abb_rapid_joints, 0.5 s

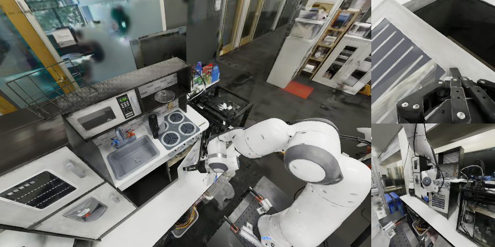R joints -14 17 24 -140 138 149 -111, 541 160 103, 64 53 -56, 1 72 69, 0. Camera 222 411 987, 52 -43 -74, -64 -77 -1
MoveAbsJ [-13.6,16.8,23.5,-139.8,137.6,148.6,-111.0], vmax, fine, tool0;
g_MoveTo 0.2;

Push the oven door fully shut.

MoveAbsJ [-7.5,25.8,20.6,-125.4,141.1,156.3,-112.2], vmax, fine, tool0;
g_MoveTo 0.0;
